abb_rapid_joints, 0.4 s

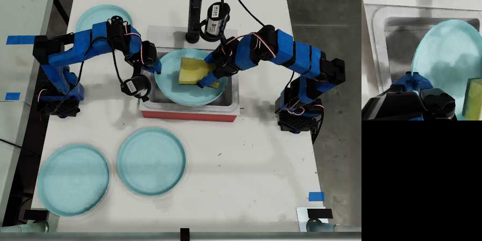R joints 10 -14 -7 71 94, 22 -59 184, 7 65 -76, 100 -9 2, 43. L joints -10 4 -16 76 -8, 44 50 139, 7 -44 -90, -4 -90 44, 3. Camera -279 -17 669, 34 1 -94, 7 -100 1
T_ROB_R: MoveAbsJ [10.0,-14.4,-6.7,70.8,94.2], vmax, fine, tool0;
T_ROB_R: g_MoveTo 43.1;
T_ROB_L: MoveAbsJ [-10.1,4.1,-16.2,76.3,-8.0], vmax, fine, tool0;
T_ROB_L: g_MoveTo 2.7;

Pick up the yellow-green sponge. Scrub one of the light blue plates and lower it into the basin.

T_ROB_R: MoveAbsJ [11.6,-35.2,5.0,80.4,93.5], vmax, fine, tool0;
T_ROB_R: g_MoveTo 40.9;
T_ROB_L: MoveAbsJ [-3.6,11.1,-19.8,80.1,24.1], vmax, fine, tool0;
T_ROB_L: g_MoveTo 0.0;
